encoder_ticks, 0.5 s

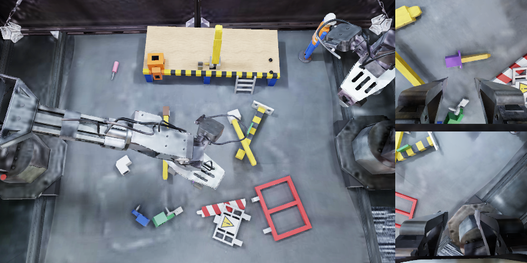R joints -33 -37 37 0 89 19, 87 -325 212, 0 0 -100, 63 -78 0, 39. L joints -5 21 5 -3 59 -62, -60 28 69, -5 -7 -100, -53 -84 8, 36. Camera -177 20 787, 31 -1 -95, -3 -100 0
1674,1629,2467,2050,3061,2263,39,1987,2285,2108,2013,2722,1337,36

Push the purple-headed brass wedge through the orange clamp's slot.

1674,1629,2467,2050,3061,2263,39,1998,2264,2138,2005,2685,1606,37
